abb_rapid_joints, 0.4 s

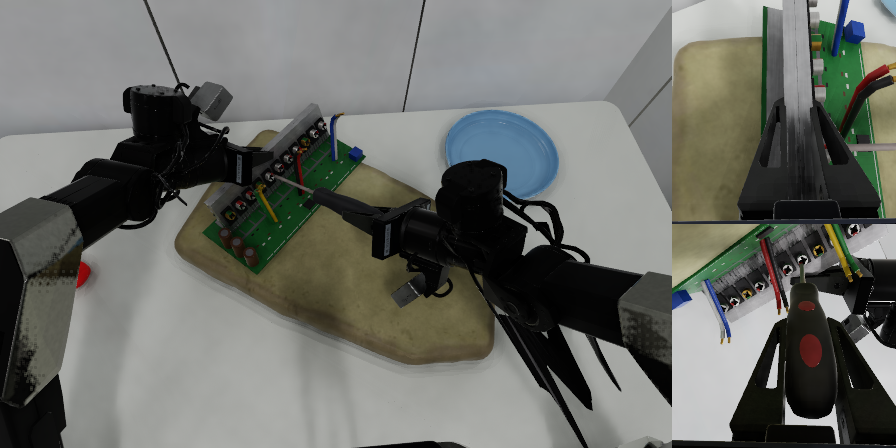R joints 33 102 -53 -24 17 -156, 352 -43 140, 56 72 -41, -53 69 49, 26. L joints -18 123 -90 3 -31 -3, 485 85 106, 49 -70 -52, -63 -70 35, 16. Camera 62 6 646, 48 -4 -88, -7 -100 0
T_ROB_R: MoveAbsJ [32.7,101.7,-53.3,-23.7,17.2,-155.7], vmax, fine, tool0;
T_ROB_R: g_MoveTo 26.4;
T_ROB_L: MoveAbsJ [-18.3,123.4,-90.5,2.7,-31.0,-3.0], vmax, fine, tool0;
T_ROB_L: g_MoveTo 16.1;

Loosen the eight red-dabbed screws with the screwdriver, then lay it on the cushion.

T_ROB_R: MoveAbsJ [31.8,95.7,-50.5,-20.9,17.8,-144.4], vmax, fine, tool0;
T_ROB_R: g_MoveTo 0.0;
T_ROB_L: MoveAbsJ [-18.6,123.8,-92.0,5.4,-31.5,-2.4], vmax, fine, tool0;
T_ROB_L: g_MoveTo 0.0;
